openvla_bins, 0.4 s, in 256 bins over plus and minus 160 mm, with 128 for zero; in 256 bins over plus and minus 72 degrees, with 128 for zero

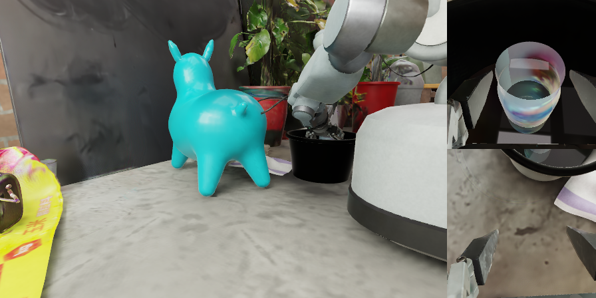R 404 -148 1157, -6 99 -11, -100 -6 2, 70. L 364 -22 1009, 47 40 79, 83 11 -55, 75. Camera 295, 0 -98 -20

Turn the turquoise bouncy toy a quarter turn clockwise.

128 128 128 128 128 128 178 112 81 95 128 128 128 192
